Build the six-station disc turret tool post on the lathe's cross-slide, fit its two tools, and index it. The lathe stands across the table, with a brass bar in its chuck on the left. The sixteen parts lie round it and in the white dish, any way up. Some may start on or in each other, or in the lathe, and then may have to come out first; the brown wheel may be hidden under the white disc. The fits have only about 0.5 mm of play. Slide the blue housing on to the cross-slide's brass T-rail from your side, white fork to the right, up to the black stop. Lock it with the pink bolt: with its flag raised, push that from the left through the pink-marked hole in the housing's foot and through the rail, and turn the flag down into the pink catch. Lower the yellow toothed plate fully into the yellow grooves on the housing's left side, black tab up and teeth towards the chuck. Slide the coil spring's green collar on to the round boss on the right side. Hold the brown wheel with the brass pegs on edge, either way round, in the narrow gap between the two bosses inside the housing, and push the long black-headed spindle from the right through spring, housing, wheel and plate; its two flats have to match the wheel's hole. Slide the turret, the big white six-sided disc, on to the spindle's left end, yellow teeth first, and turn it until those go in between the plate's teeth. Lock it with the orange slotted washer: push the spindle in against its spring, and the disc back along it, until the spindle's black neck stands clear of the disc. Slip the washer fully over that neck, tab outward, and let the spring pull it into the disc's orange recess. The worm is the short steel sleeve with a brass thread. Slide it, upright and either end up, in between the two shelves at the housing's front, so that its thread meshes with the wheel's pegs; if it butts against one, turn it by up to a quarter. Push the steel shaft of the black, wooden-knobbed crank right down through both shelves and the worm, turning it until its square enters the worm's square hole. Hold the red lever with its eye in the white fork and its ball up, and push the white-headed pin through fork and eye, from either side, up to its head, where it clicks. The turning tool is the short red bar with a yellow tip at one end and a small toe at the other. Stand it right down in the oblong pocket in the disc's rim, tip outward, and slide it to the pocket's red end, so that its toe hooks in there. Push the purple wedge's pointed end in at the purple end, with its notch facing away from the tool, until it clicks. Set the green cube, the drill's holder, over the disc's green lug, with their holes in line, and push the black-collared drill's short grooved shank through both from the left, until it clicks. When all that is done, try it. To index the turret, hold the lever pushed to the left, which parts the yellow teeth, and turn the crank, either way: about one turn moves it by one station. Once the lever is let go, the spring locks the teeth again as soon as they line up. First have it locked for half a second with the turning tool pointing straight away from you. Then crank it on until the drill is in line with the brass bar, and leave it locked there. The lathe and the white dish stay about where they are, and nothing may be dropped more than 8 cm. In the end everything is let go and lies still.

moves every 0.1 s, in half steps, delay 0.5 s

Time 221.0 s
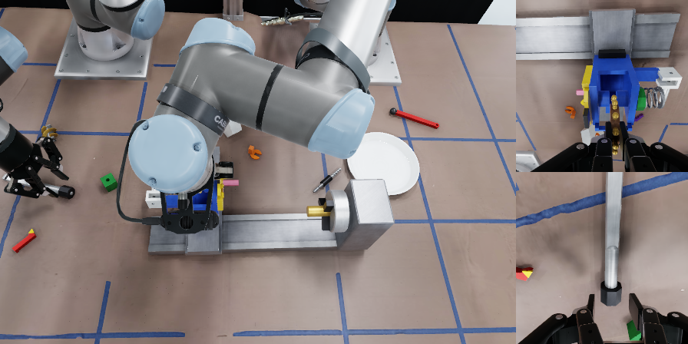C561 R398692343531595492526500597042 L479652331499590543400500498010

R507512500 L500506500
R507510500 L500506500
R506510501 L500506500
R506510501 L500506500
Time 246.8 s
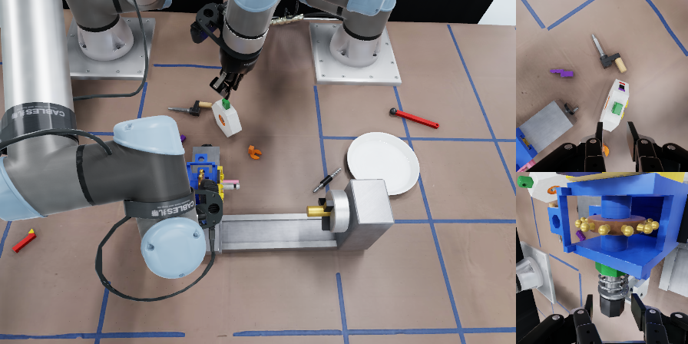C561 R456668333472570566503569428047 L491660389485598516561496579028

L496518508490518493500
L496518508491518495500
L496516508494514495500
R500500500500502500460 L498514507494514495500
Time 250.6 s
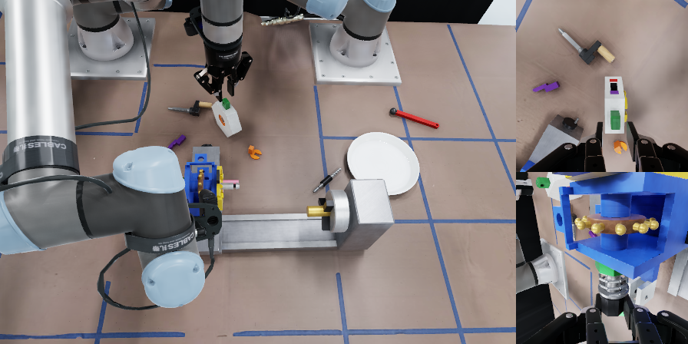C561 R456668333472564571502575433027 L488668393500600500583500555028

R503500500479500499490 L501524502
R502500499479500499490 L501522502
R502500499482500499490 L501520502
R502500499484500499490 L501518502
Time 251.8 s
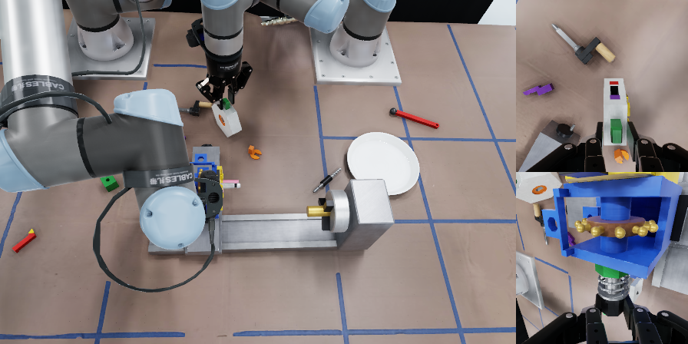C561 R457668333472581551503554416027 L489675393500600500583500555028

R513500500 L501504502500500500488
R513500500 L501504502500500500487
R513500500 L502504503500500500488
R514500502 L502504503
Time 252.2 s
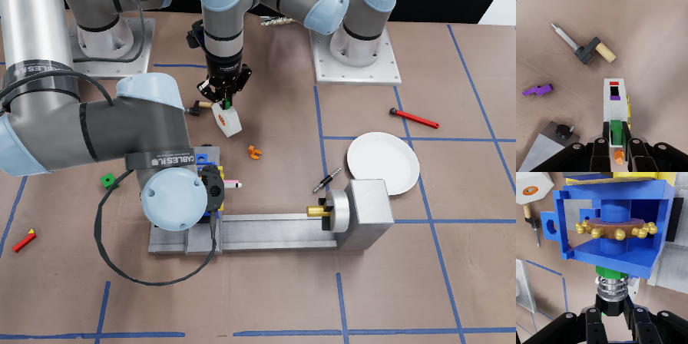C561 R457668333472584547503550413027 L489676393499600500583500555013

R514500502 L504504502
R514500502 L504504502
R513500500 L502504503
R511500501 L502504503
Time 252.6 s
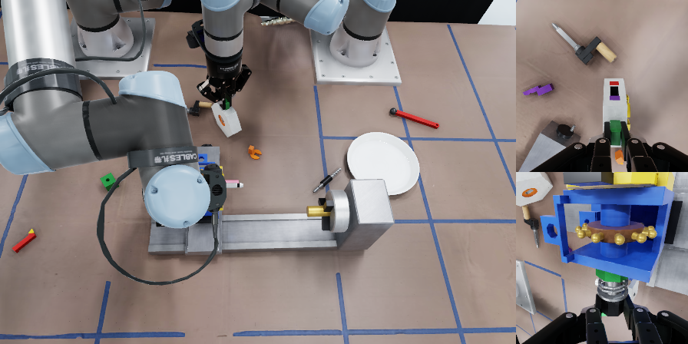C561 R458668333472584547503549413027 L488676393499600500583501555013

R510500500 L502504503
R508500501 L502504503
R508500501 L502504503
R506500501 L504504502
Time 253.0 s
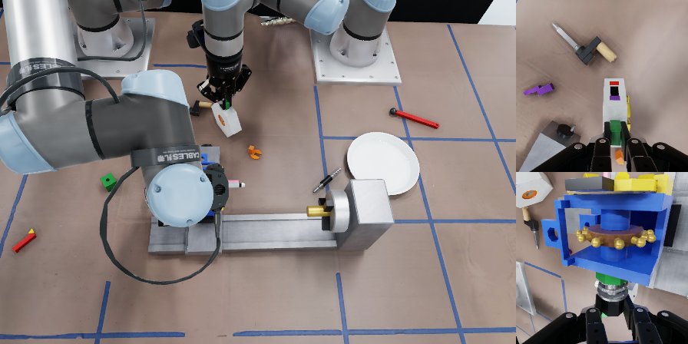C561 R459668333472584546503549413027 L488676393499600499583501555013

R506500501 L504504502
R506500501 L504504502
R506500501 L502504503
R506500501 L502504503
R506500501 L502504503
R506500501 L502504503
R506500501 L502504503
R506500501 L502504503
R506500501 L504492502
R506500501 L503480500
R506500501 L503468500
R506500501 L502458499500498500490
R506500501 L503454490498488501490
R506500501 L506454485498480504490
R506500501 L509456478498472507490
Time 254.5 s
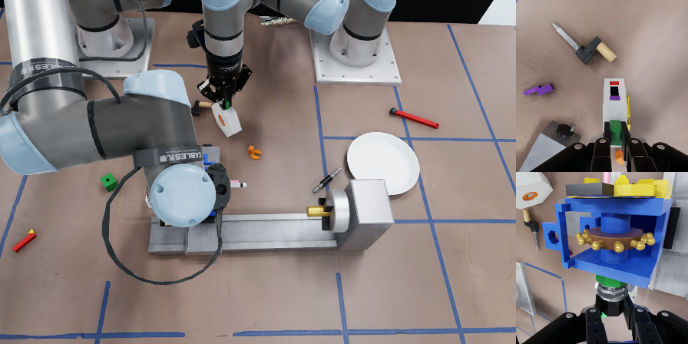C561 R460668333472584546503549413027 L489676393499600500583501555013

R506500501 L511464471496462511490
R506500501 L513472465495452514490
R506500501 L511482469496460511490
R506500501 L513488467494454512490
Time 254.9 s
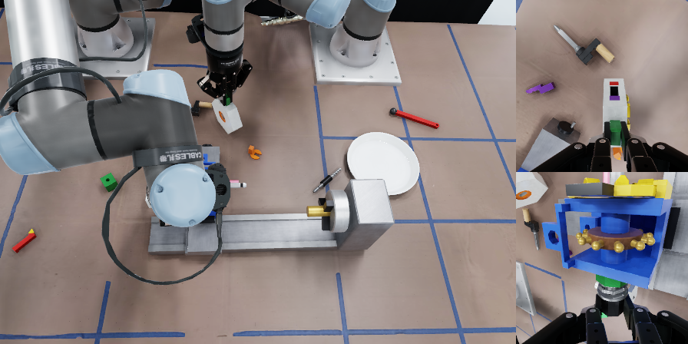C561 R460668333472584546503549413027 L489671393499600500582501557013

R506500501 L516490465495452514490
R506500501 L512492470496460511490
R506500501 L516492468496456511490
R506500501 L516492465495452514490
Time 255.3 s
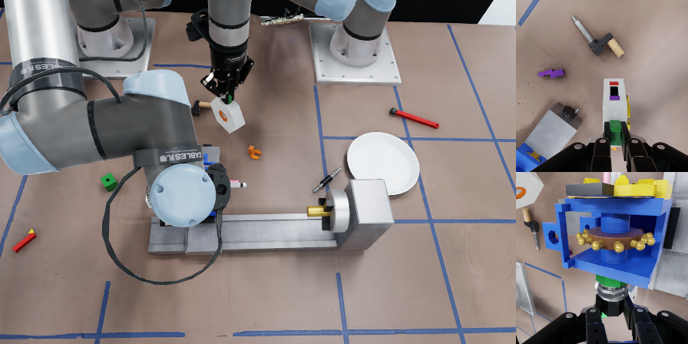C561 R460668333472584546503549413027 L490667389495600498572505570013

R506500501 L512492470496460511490
R506502501 L513492467496456511490
R506502501 L514492466495452514490
R506500501 L512492470496460511490
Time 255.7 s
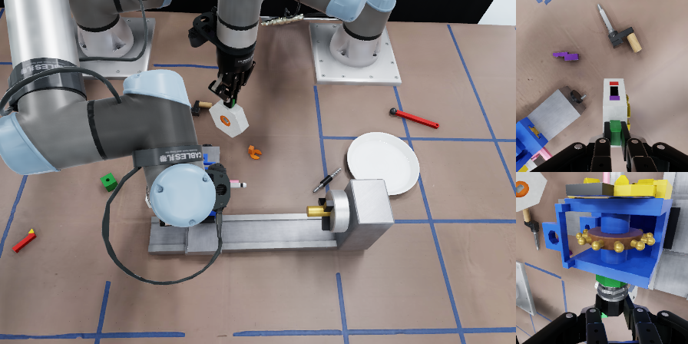C561 R460668333472584546503549413027 L492666385491599495557509581013

R506500501 L514492469496456511490
R506500501 L516492465495452514490
R506500501 L512492470496460511490
R506500501 L514492466497456512490
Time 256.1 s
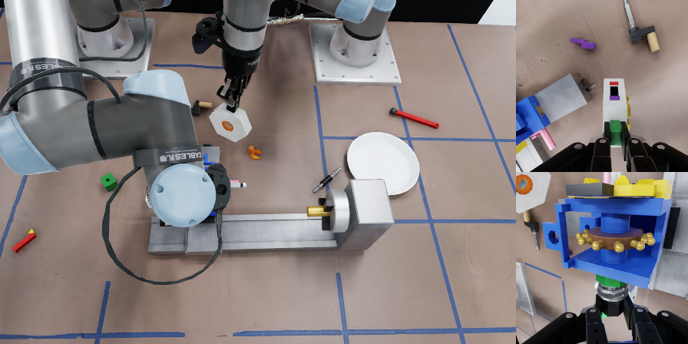C561 R460668333472584546503549413027 L493665382488599491541513590013

R506500501 L516492465495452514490
R506500501 L514492472496460511490
R506502501 L514492469496456511490
R506502501 L516490465496452511490
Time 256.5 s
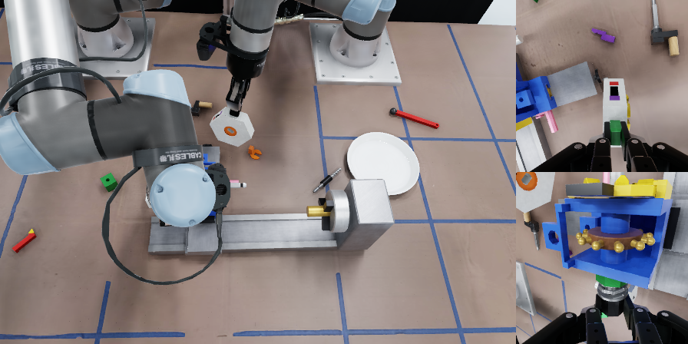C561 R460668333472584546503549413027 L495665378485598487523516596013

R506500501 L512492470497460510490
R506500501 L514492466496456511490
R506500501 L516492465495452514490
R506500501 L515494471496460511490
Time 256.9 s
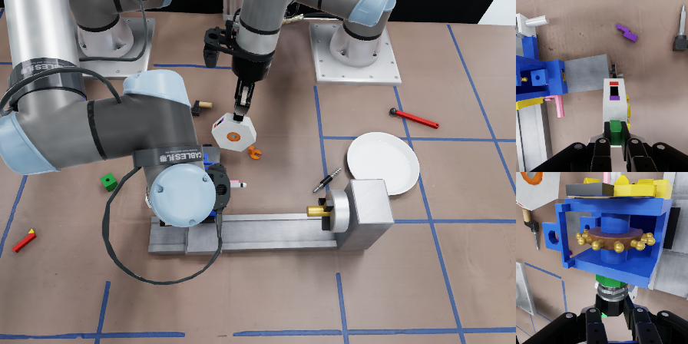C561 R460668333472584546503549413027 L497664374483597482504519598013

R506500501 L516494468496456511490
R506500501 L518492464494452512490
R506500501 L515494471496460511490
R506502501 L516494468496456511490
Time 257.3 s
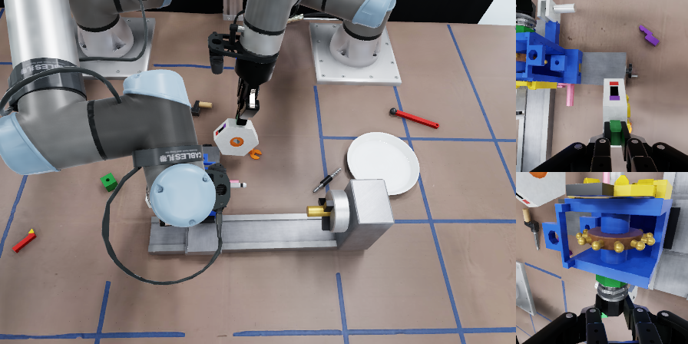C561 R460668333472584546503549413027 L498663370482596478485520597013

R506502501 L516494465497452512490
R506502501 L515494471497460510490
R506500501 L516494468496456511490
R506500501 L518492464494452512490
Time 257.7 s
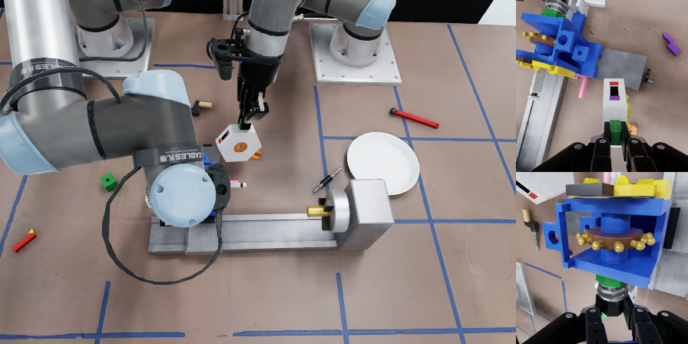C561 R460668333472584546503549413027 L500662366482594472466520592013

R506500501 L515494471496460511490
R506500501 L516494468496456511490
R506500501 L518494464497454512490
R506500501 L515496471497460510490
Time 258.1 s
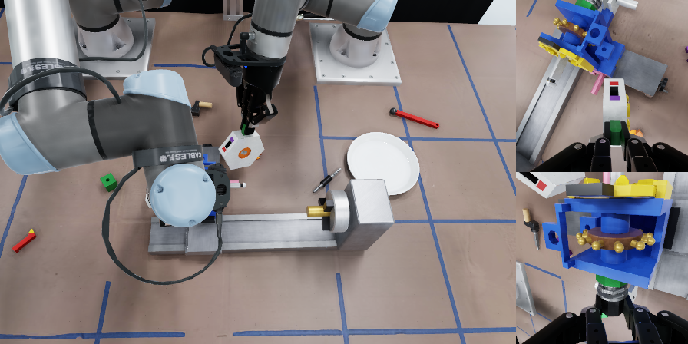C561 R460668333472584546503549413027 L502661362483593468449520584013

R506500501 L516492465496456511490
R506502501 L516490462494452512490
R506502501 L514492469496460511490
R506502501 L516492465494456512490
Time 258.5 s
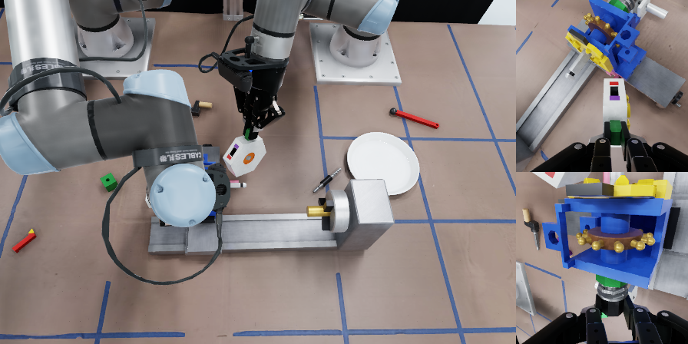C561 R460668333472584546503549413027 L503660359485592464434518573013

R506500501 L518492464494452512490
R506500501 L514492469496460511490
R506500501 L516492468496458511490
R506500501 L514492466496456511490
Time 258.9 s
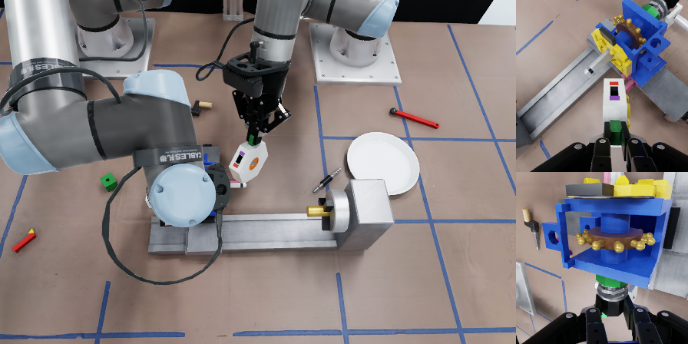C561 R460668333472584546503549413027 L505660355488591460421516559013

R506500501 L514492469496460511490
R506502501 L513490467496460511490
R506502501 L513490467495460509490
R506502501 L513490467495462509490
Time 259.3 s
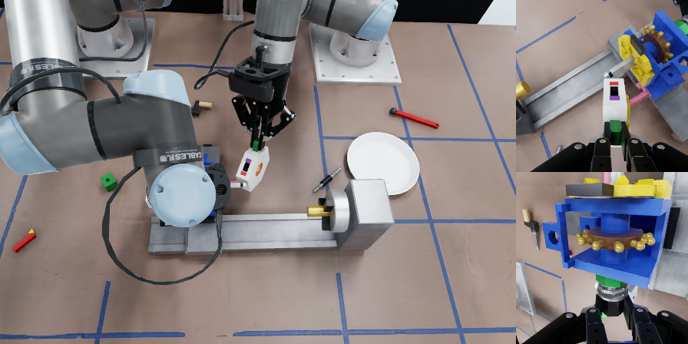C561 R460668333472584546503549413027 L507659351491590456411513544013

R506502501 L512492473496468508490
R504502499 L500500500500500500490
R504502499
R504502499 L498500504
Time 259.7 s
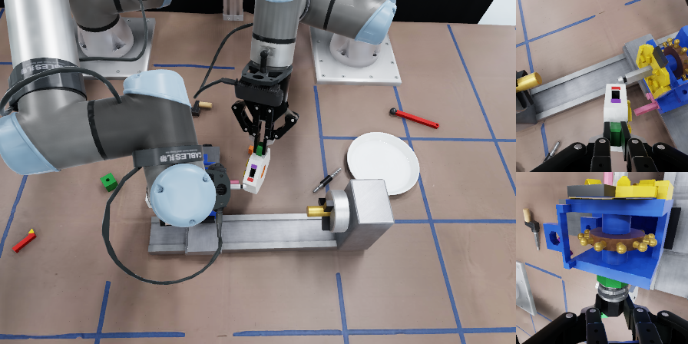C561 R460668333472584547503549413027 L509659348495589454404509528015

R504502499 L495502514
R504502499 L495502514
R506502501 L497502512
R506500501 L496500508500500500488
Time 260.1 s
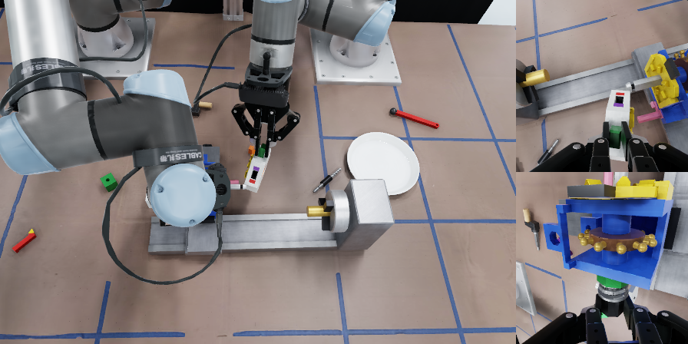C561 R460668333472584547503549413027 L509658347497588453403507521016

R506500501 L498498504500500500488
R506500501 L500498503500498500488
R506500501
R506500501
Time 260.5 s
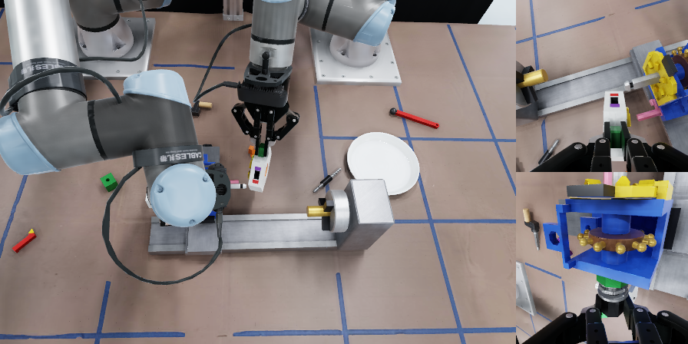C561 R460668333472584547503549413027 L509659348496589454403508524013

R506500501
R506500501
R506500501
R506502501
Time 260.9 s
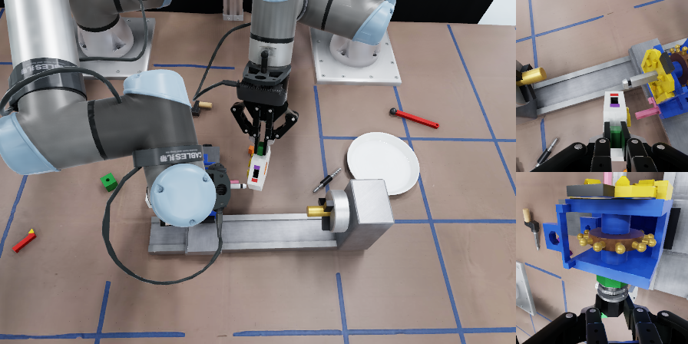C561 R460668333472584546503549413027 L508659349496589454403508524013

R506502501 L509498495496498501490
R506502501 L518498494494496502490
R506500501 L522498493492494503490
R506500501 L521498489488488504490
R506500501 L515496483482484503490
R506500501 L507494480476480505490
R506500501 L503494478475476507490
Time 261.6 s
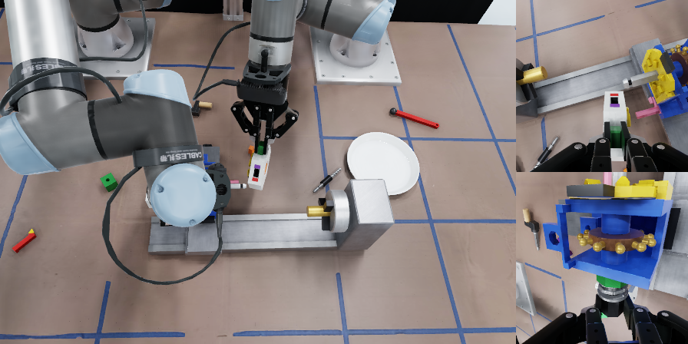C561 R460668333472584546503549413027 L509658348496588453403508523013

R506502501 L499498483481482505490
R506502501 L499498483481482505490
R506502501 L499498483481482505490
R506502501 L499498486484484505490
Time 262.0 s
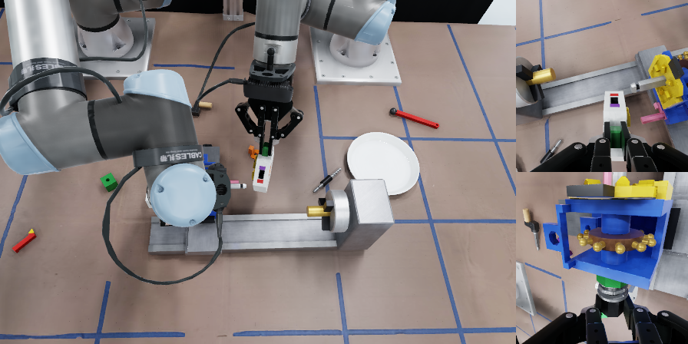C561 R460668333472584546503549413027 L511657347498585448402508517013

R506502501 L499498486484484505490
R506500501 L497498487484484505490
R506500501 L496500485484484505490
R506500501 L497500490487488503490
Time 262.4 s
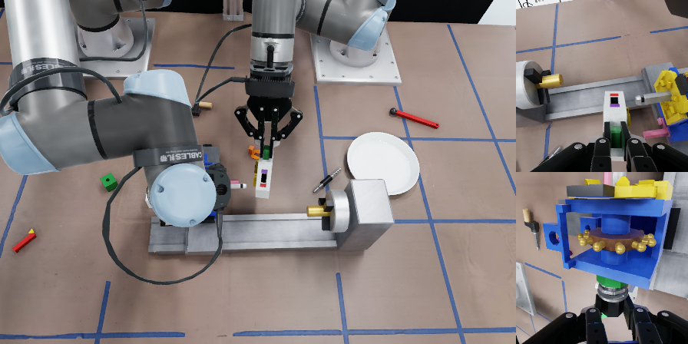C561 R460668333472584546503549413027 L511656344500580440401507508013

R506502501 L495502491490490503490
R506502501 L494502495491494502490
R506502501 L492502496494494502490
R506502501 L492502496496496501490
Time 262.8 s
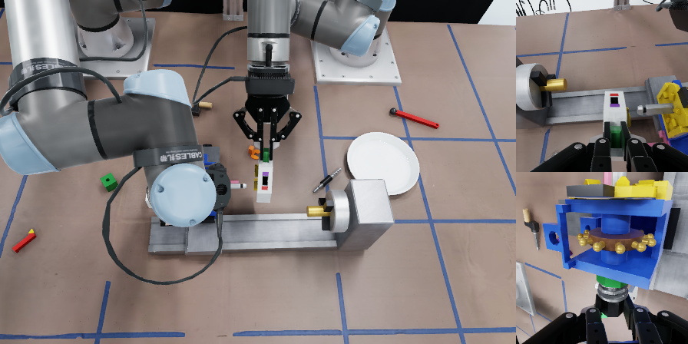C561 R460668333472584546503549413027 L511656343503576435400505501013

R506502501 L492502496
R506500501 L492502496497496500490
R506500501 L492500496
R506500501 L492502496
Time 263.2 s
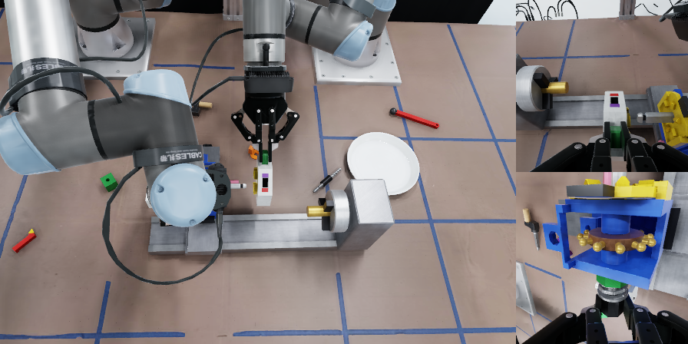C561 R460668333472584546503549413027 L510655341505573431400504497013

R504502502 L493502498
R504502502 L492502499
R504502502 L492502499
R506502501 L492502499
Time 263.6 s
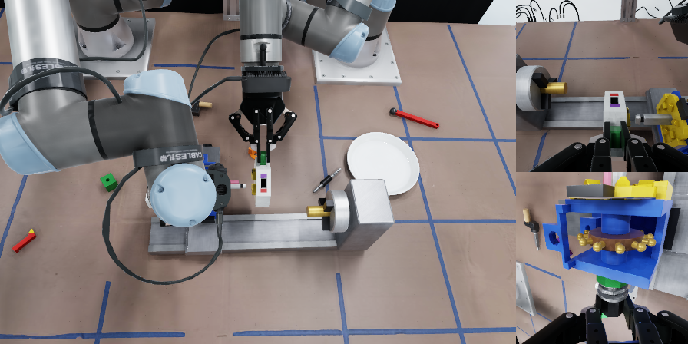C561 R460668333472584546503549413027 L509656341506572431400504495013

R506500501 L492502499
R506500501 L492502499
R506500501 L492502499
R506500501 L494502499
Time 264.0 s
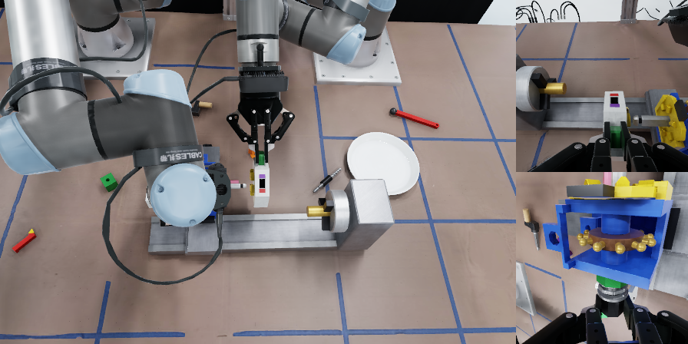C561 R460668333472584546503549413027 L508655341506571430400503495013

R504500502 L496504498
R504500502 L497504500
R504500502
R504500502
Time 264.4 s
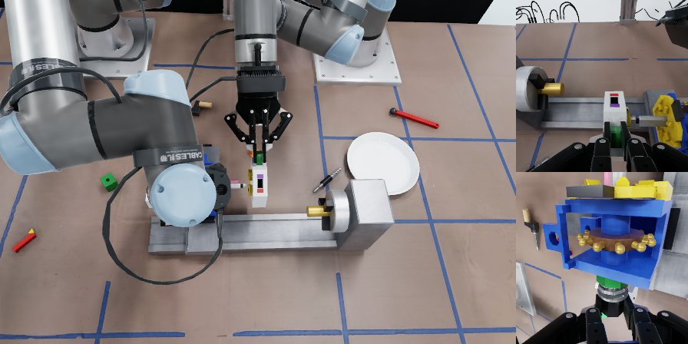C561 R460668333472584546503549413027 L507655341506571430400503494013

R504500502
R504500502
R504500502
R504500502
R504500502
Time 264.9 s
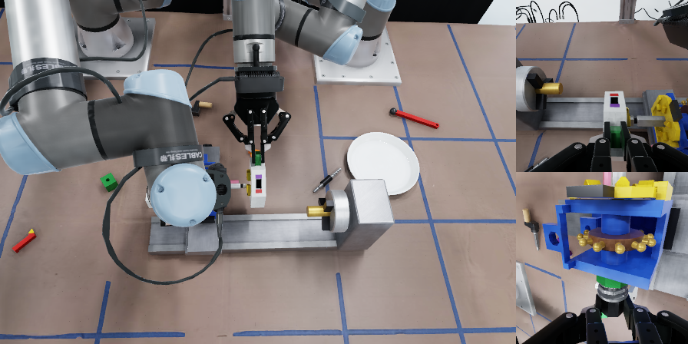C561 R460668333472584546503549413027 L507656341506571430400504495013

R504500502
R504500502
R506500501
R504500502 L500498497
R504500502 L502498496
R504500502 L501498494500500503490
R504500502 L501498492
R504500502 L501498492
R504500502 L500498490
R504500502 L500498490
R506500501 L500498493
R506500501 L499500496
R506500501
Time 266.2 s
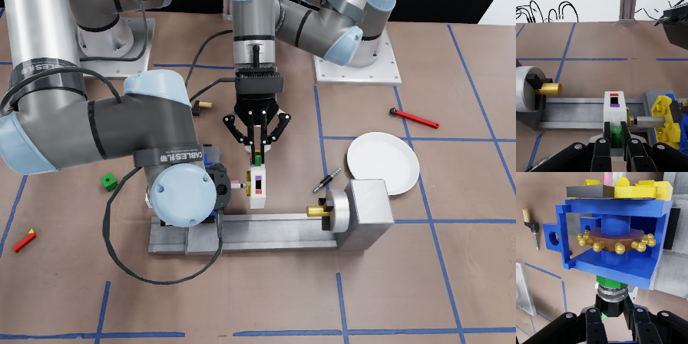C561 R460668333472584546503549413027 L507656340506571430400503495013

R504500502
R504500502
R504500502
R504500502
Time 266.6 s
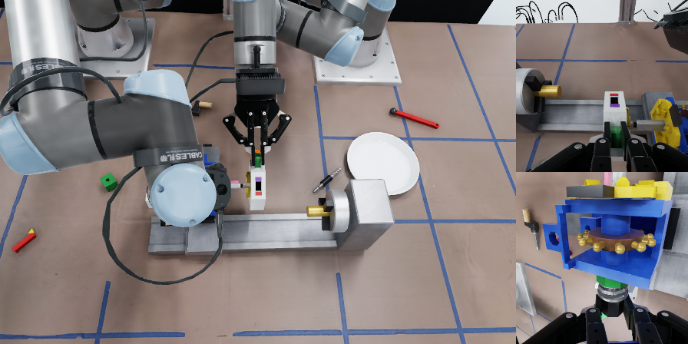C561 R460668333472584546503549413027 L507655339506571430400502495013

R504500502
R504500502
R504500502
R504500502
R504500502
R504500502
R504500502 L497500500
R504500502 L493500500
R504500502 L489500499
R504500502 L486500501
R504500502 L486500501
R504500502 L486500501
R504500502 L487500500
R504500502 L487500500
R504500502 L490500500
R504500502 L490500500
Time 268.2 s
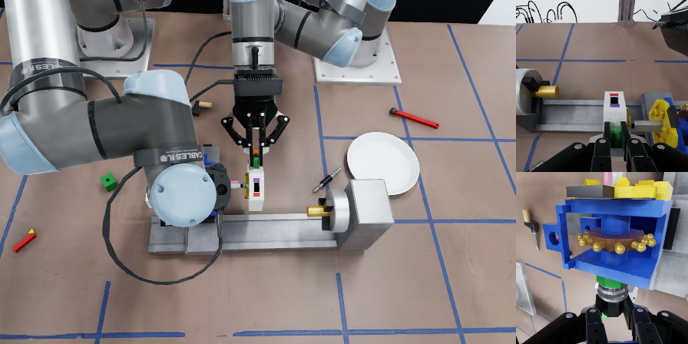C561 R460668333472584546503549413027 L505655339505571430400502495013

R504500502 L490500500
R504500502 L490500500
R504500502 L490500500
R504500502 L493500500
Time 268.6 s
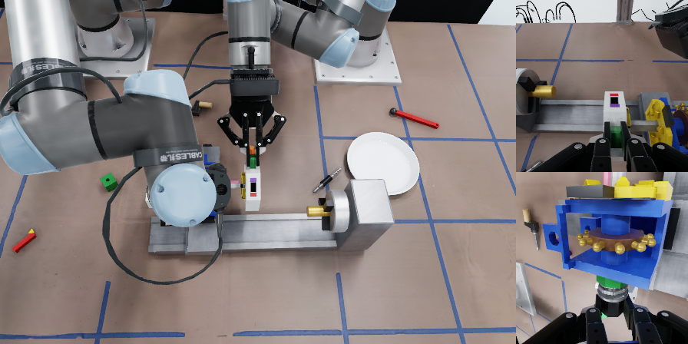C561 R460668333472584546503549413027 L504655339505571430400502495013

R504500502 L493500500
R504500502 L493500500
R504500502 L493500500
R504500502 L493500500
